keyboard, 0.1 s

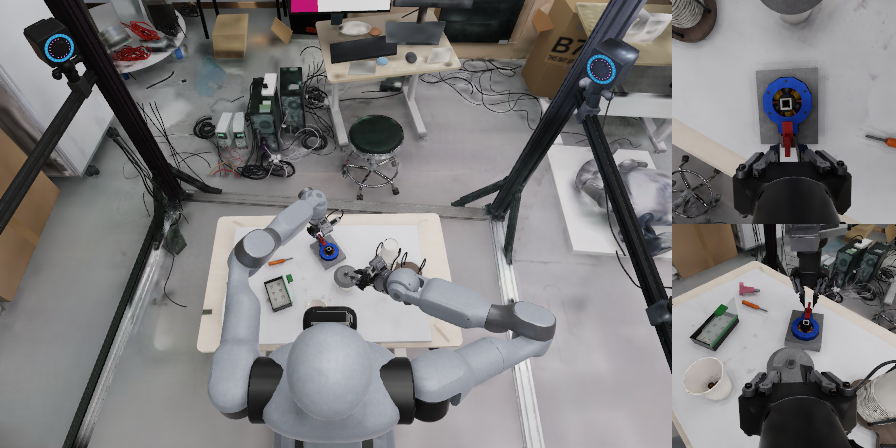R 57 1306 613, -47 74 48, 71 -1 71, 28. L -68 1398 827, 4 99 13, -85 11 -52, 24. Camera 1459, 0 84 54, 100 0 0

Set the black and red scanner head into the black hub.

R> a5 f10 w6 q1 x1 L> x1
